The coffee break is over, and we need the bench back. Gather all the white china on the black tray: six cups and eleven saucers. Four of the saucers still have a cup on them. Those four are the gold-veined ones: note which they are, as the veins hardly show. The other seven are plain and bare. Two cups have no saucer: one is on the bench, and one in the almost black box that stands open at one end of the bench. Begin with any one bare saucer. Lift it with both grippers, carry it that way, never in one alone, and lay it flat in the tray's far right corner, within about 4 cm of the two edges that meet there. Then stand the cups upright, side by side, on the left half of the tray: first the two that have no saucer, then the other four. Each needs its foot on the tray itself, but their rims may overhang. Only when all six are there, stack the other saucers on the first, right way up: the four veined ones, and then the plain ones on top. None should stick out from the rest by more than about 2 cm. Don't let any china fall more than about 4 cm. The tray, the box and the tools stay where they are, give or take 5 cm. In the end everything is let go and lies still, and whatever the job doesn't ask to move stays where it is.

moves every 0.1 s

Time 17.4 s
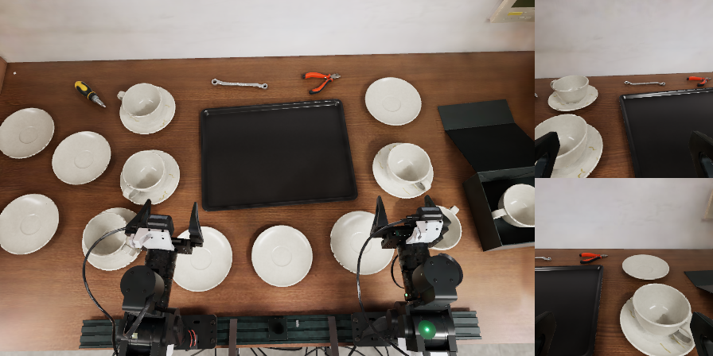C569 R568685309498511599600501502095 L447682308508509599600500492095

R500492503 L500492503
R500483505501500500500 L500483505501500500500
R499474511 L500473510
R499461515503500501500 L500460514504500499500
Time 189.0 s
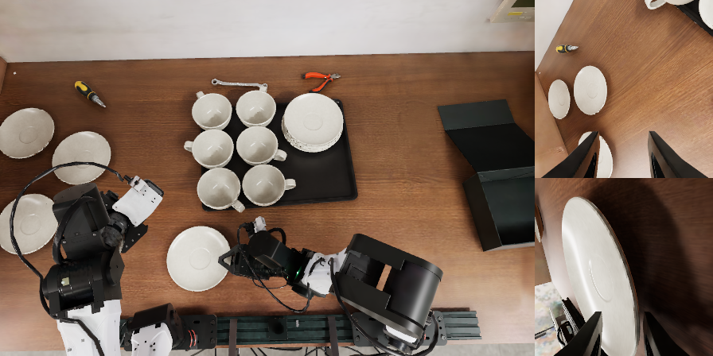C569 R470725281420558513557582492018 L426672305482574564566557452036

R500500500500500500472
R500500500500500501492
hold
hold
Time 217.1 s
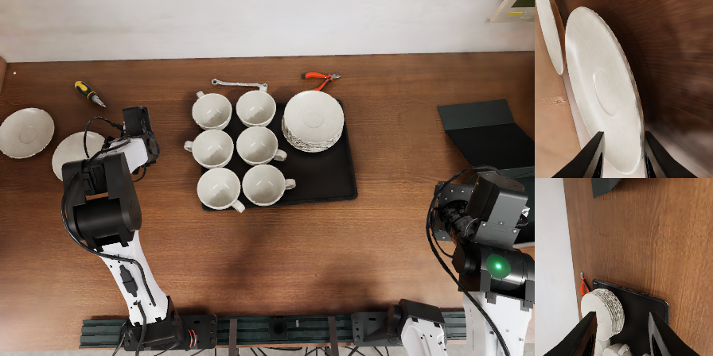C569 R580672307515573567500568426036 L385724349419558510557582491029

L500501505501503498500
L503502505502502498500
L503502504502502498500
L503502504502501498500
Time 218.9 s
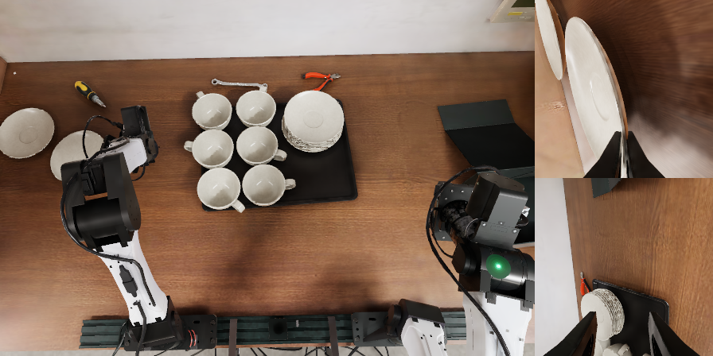C569 R580672307515573567500568426036 L385724350420559512558581491005

L499468507505500501496
L504453508505502501496
L509439510507503501496
L522441503505506502496
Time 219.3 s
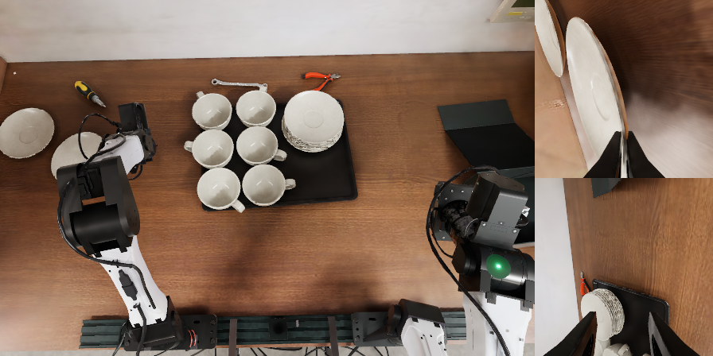C569 R580672307515573567500568426036 L387719348423563511561578487005

L532449496504508503496
L553455493504517503496
L566463488503524503496
L575464488502531502496
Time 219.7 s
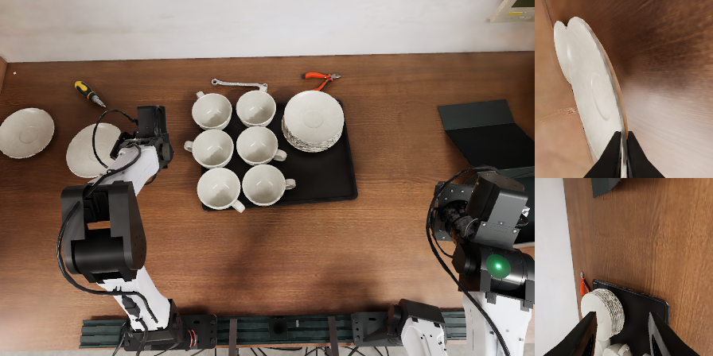C569 R580672307515573567500568426036 L405709346427563528559578477005

L578461489502535502496
L580463490501537502496
L580466491501538502496
L581470495500538502496
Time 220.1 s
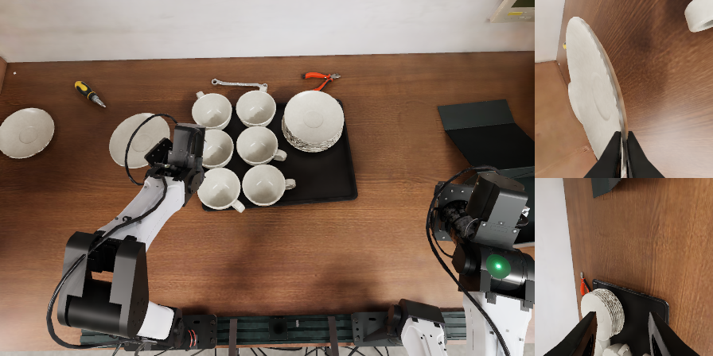C569 R580672307515573567500568426036 L433701343446564555547577456005

L582473497499538502496
L586469509501539502496
L590465517503539501496
L590467522503539501496
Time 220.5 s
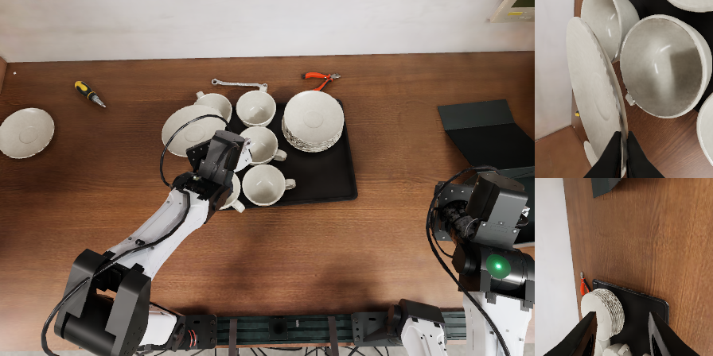C569 R580672307515573567500568426036 L462695344473566570526575439005

L591469525503539500496
L589478524500540502496
L589483522499541503496
L588480523500541502496
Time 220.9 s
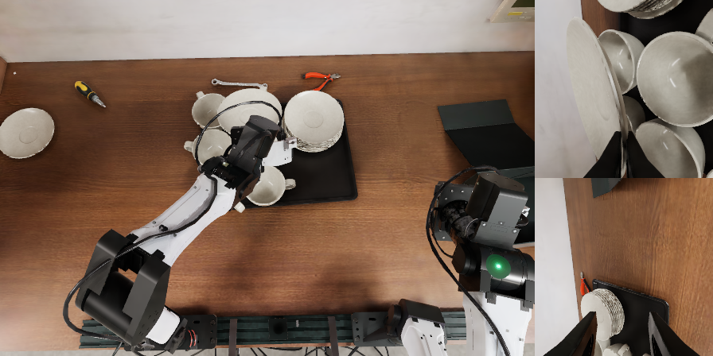C569 R580672307515573567500568426036 L490692352502568573500573432005

L588477521501540501496
L580476519502532500496
L573477516503525499496
L558483511504517499496
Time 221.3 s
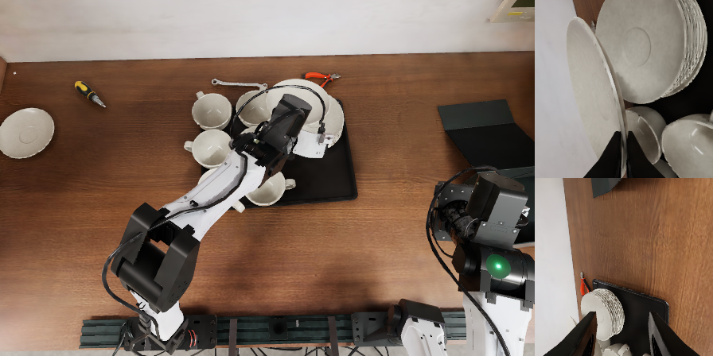C569 R580672307515573567500568426036 L513690358523570568479572434005

L545489507504512499496
L525495505504506499496
L511497506504503499496
L506493506504502498496
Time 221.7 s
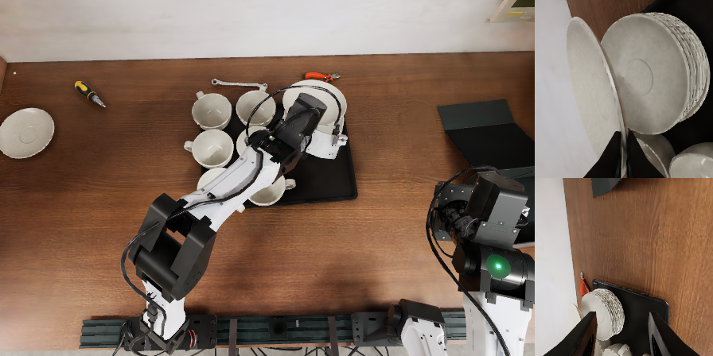C569 R580672307515573567500568426036 L520692359527570567476572435005

L505490504504502498496
L505491502503502499496
L506491502503502499496
L506491502503502499496
L506491501503502499496
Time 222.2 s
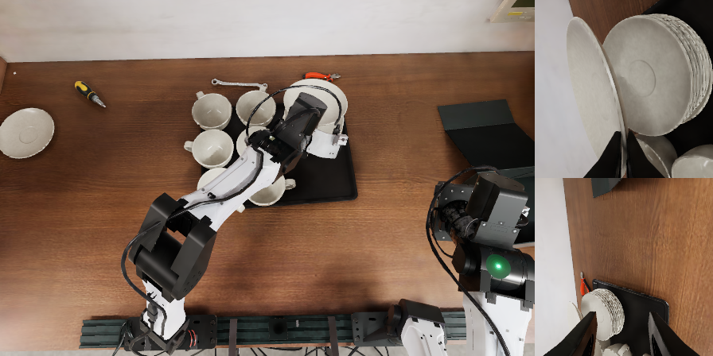C569 R580672307515573567500568426036 L520692359528569567476572435005

L505491502503502499496
L503492502
L502493501
L502494501
